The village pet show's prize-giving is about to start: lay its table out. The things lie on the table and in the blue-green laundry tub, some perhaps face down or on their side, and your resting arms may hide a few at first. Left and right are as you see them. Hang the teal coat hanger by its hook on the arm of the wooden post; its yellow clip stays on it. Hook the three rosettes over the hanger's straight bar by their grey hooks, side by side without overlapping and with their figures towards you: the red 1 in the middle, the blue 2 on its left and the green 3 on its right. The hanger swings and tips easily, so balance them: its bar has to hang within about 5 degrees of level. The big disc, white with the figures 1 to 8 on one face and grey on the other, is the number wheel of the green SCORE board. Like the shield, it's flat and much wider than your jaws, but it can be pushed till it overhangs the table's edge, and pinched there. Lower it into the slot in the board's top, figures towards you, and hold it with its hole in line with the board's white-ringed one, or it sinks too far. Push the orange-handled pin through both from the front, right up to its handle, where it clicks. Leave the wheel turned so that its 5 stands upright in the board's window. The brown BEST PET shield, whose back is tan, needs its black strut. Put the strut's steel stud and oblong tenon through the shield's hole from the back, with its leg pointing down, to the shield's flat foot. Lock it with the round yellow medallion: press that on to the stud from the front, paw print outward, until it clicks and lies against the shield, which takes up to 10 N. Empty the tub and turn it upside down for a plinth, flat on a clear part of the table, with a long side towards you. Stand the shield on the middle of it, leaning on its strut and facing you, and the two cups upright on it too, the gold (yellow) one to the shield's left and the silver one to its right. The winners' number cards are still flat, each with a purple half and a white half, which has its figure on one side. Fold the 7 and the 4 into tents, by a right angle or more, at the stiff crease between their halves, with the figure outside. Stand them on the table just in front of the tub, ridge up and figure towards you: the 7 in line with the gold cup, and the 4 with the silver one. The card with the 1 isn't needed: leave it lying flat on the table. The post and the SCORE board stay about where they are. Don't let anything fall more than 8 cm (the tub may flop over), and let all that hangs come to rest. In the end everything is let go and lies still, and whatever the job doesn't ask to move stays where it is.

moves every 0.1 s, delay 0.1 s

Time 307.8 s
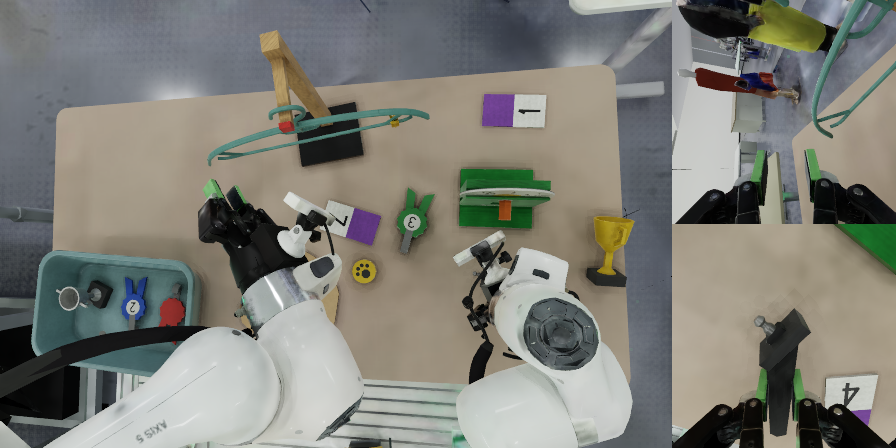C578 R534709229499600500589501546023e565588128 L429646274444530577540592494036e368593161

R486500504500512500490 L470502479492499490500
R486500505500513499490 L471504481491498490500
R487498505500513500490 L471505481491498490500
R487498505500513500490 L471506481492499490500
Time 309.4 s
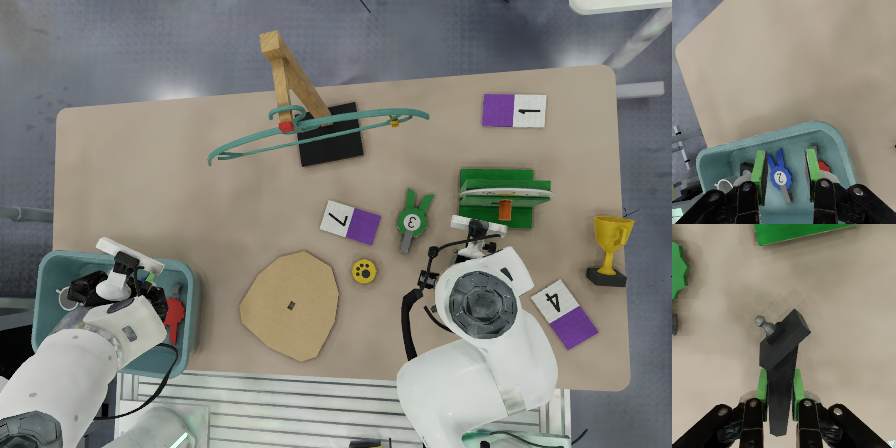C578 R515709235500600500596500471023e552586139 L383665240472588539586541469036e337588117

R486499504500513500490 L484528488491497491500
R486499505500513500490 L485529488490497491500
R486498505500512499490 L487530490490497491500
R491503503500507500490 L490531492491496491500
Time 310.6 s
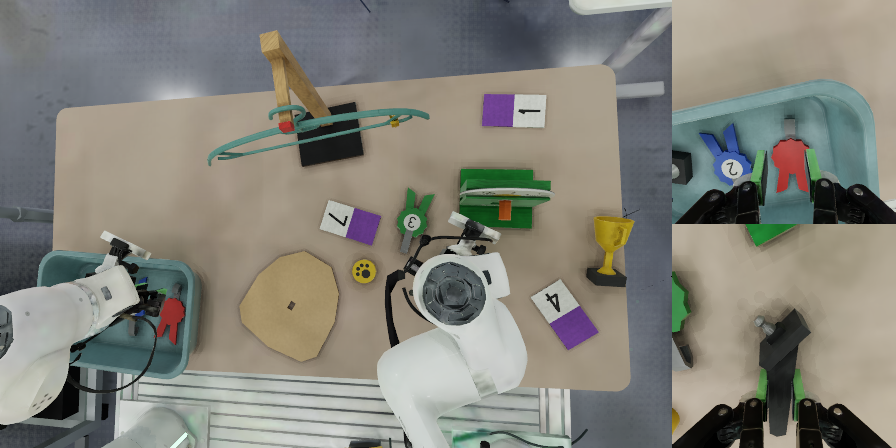C578 R509715237501600499587499450023e547587145 L371696231496600506596506474036e333587124

R498501500 L500508500497499498500
R498500500 L499508501498500498500
R498500500 L500506501498500498500
R498500500 L500507500498499498500
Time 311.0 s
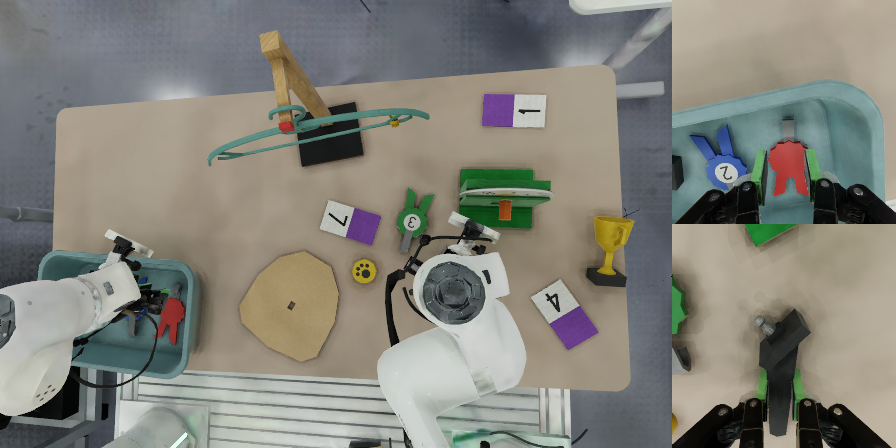C578 R509716237501600499587499450023e546587146 L371699230498600502597502475036e333586126

R498501500 L500508501498499498500
R498500500 L501504502
R498500500 L501501501
R498500500
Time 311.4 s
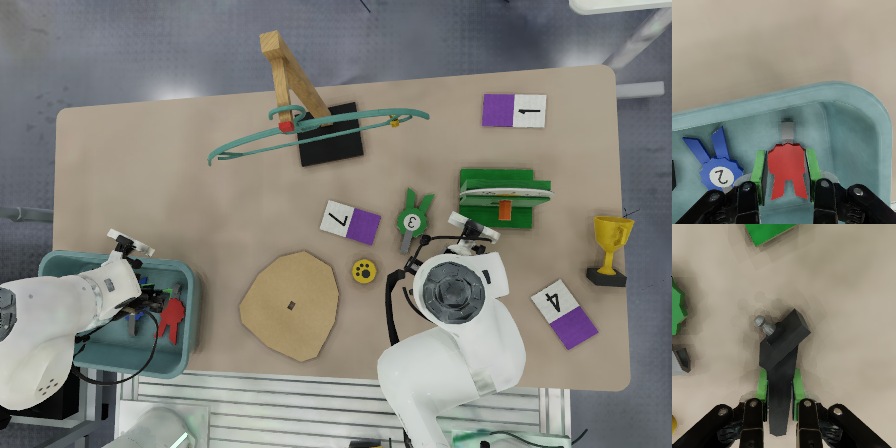C578 R509717237501600499587499450023e546587146 L370701230500600500597500476036e334586128

R498500500
R498500500
hold
hold
hold
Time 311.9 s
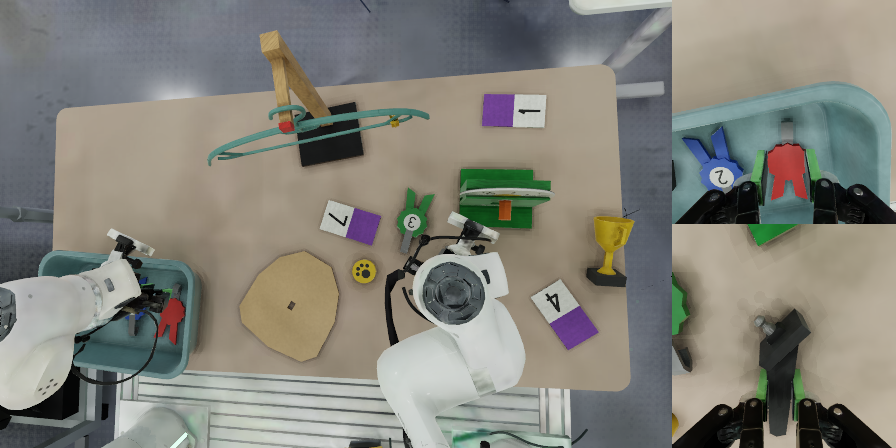C578 R508717237500600500587500450023e546587146 L371701230500600500597500476036e333586128

hold
hold
R500500500500500500528 L501515499
R500499500500500500528 L501530499501500501500
R500499500500500500528 L501527500
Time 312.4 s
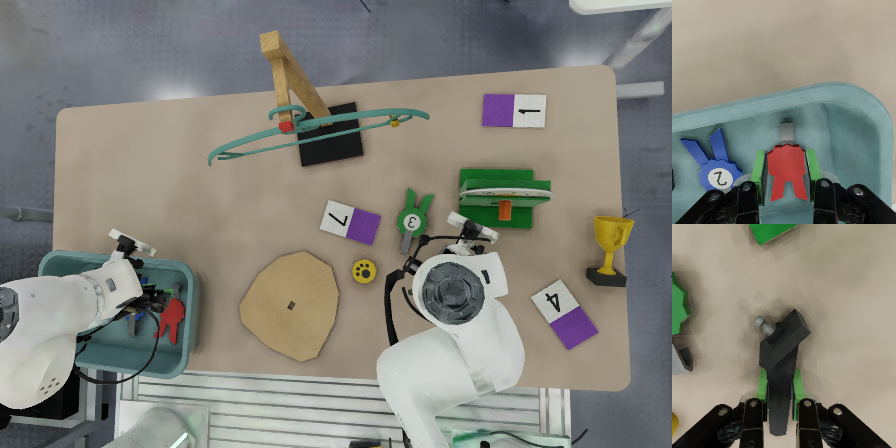C578 R508717237500600499587500450027e546587146 L371704230500600500597500476036e334586129

R501498501500500500519 L501519500502500500500
R501498501500500500510 L501515500
R501489500 L500517499
R500481500 L500514501
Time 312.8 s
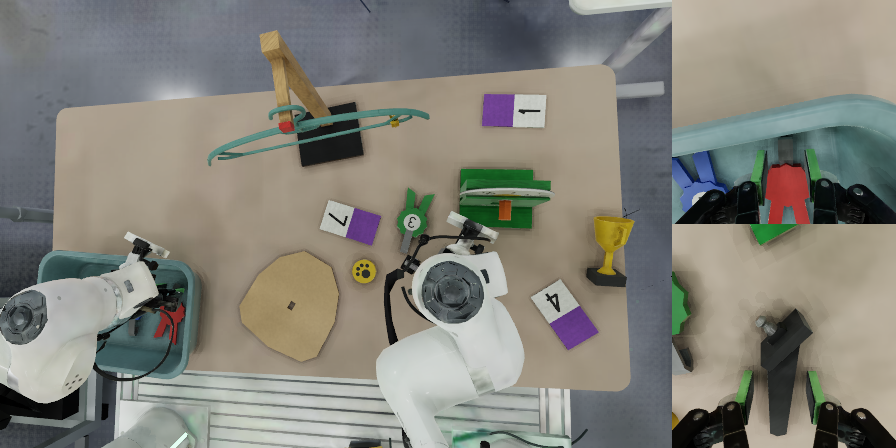C578 R508716237500600499587500450051e546587146 L371713229500600502597500476036e336585133

R501478499 L501505502
R501488499 L500502500
R501494500 L500502500
R500492500
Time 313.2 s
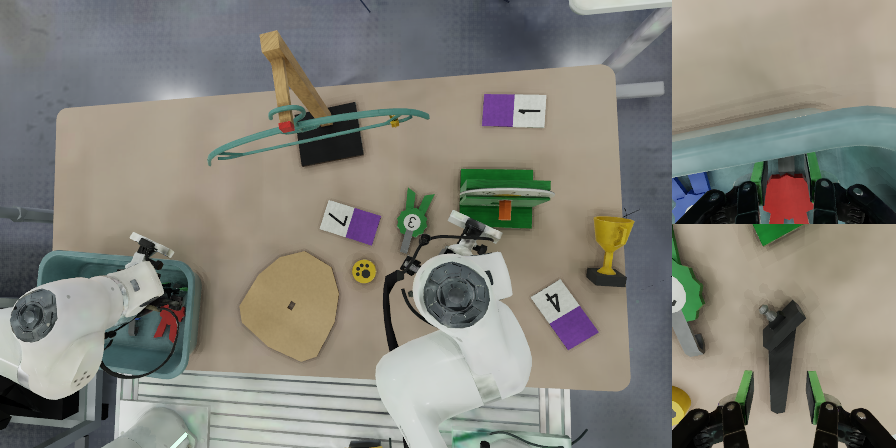C578 R508710237500600499587500450051e549586142 L371716230500600502597501476036e338585136

R501489500
R501490500
R502493500
R501493500
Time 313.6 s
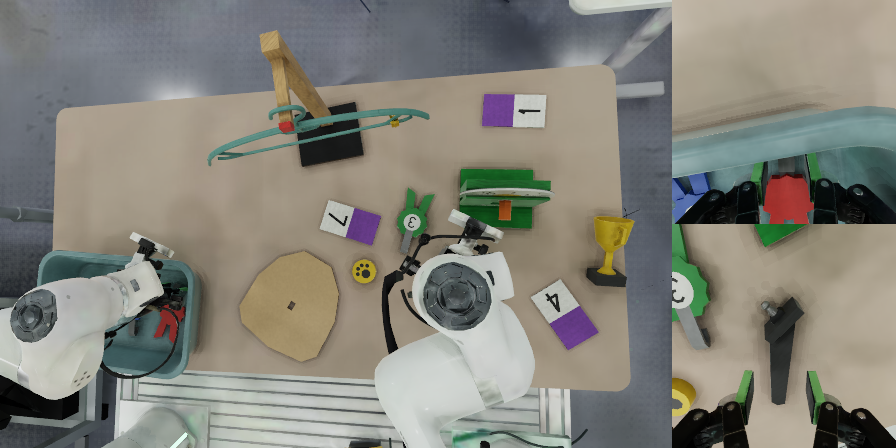C578 R508707237500600499587500450051e550586141 L371716230500600502597501476036e338585136

R501492500
R501493500
R501497500
hold
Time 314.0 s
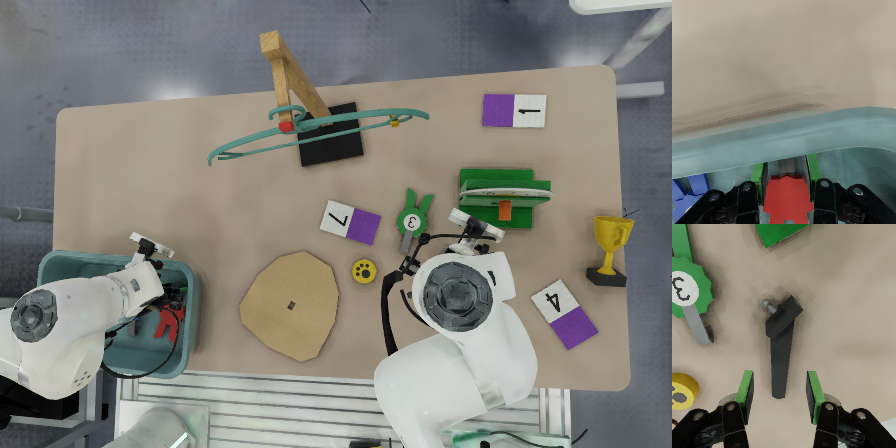C578 R508704237500600499587500450051e550586140 L371716230500600502597500476036e338585136

hold
hold
hold
hold
R487493499502497502530 L500500500501500500464
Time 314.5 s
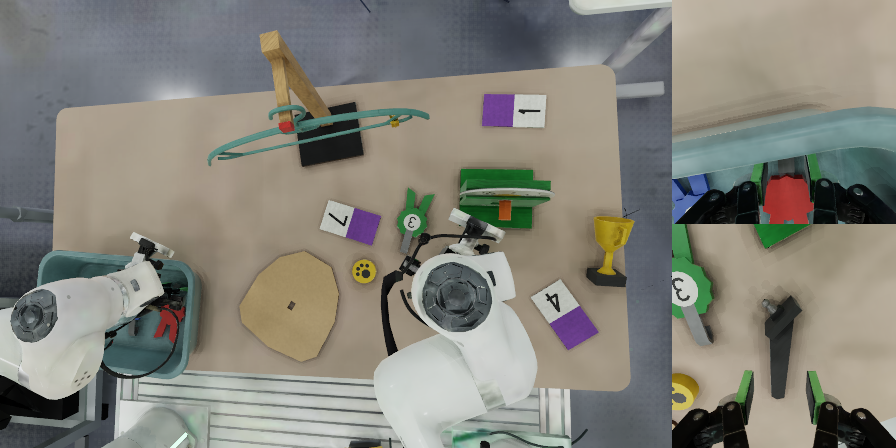C578 R508704237500600499587500450051e551586139 L371716230500600502597500476036e338585136

R474485498504493505530 L500500500501500500464
R465480497505491508527 L500500499501500500466
R480489497503495505517 L500499500500500500476
R481491499503495505508 L500499500500500500485
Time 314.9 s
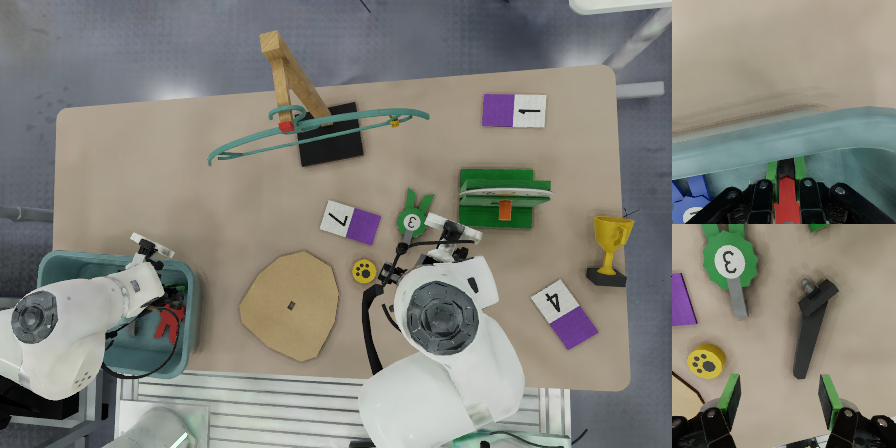C578 R499698236494600504591508458076e552586136 L371716230500600503597500476014e338585136

R473488499505493506500 L500500499500500500486
R465481497506491508500 L500499500500500500486
R480488497503495505500 L500499500500500500486
R481490498503495504500
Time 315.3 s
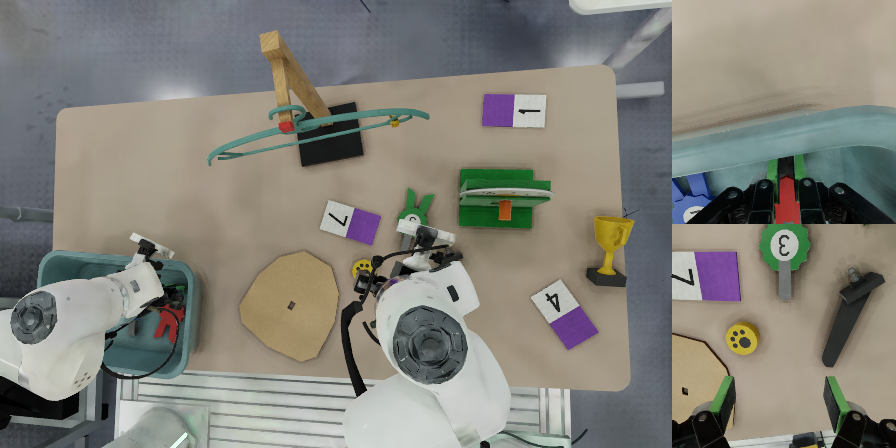C578 R488692235485598509593517468080e554586133 L371716230500600503597500476014e337585136

R474487499505493505500
R464481497506492507500
R479488498503495505500
R481489500504495504500 L500493500
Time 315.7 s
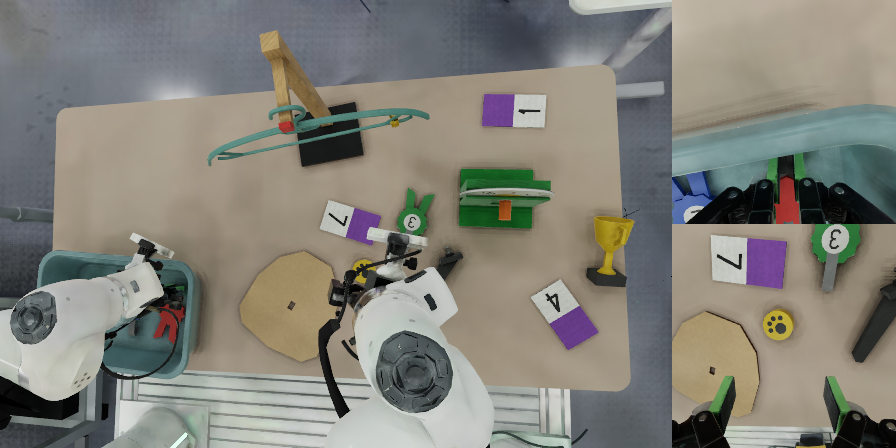C578 R478686234477596514594525478080e555586132 L371716230500600503597500476014e337585135

R474486500506493505500 L500485500
R465481497507492507500 L500480500
R479489497503495504500 L499487499
R481489500504495504500 L500490500
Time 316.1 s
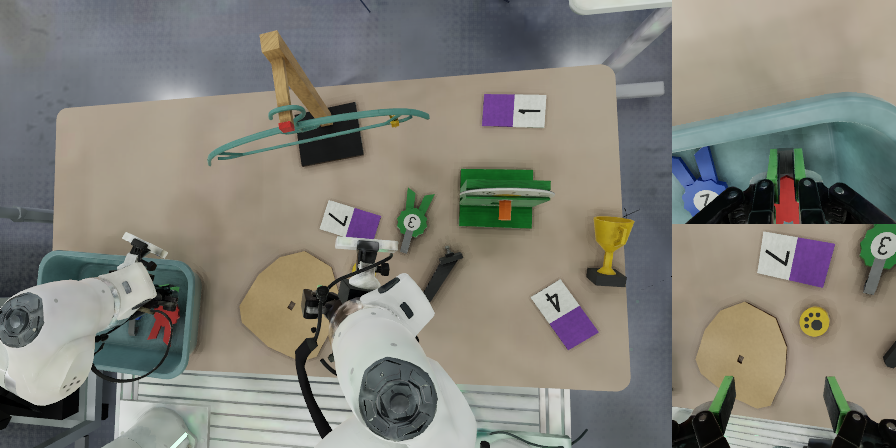C578 R468681233469593519594533489080e556586131 L371710230500600503597500476014e335586132

R474485500506493505500 L500487500
R465481498507492506500 L500481500
R479490498504495503500 L499487499
R480489500505495504500 L500489499
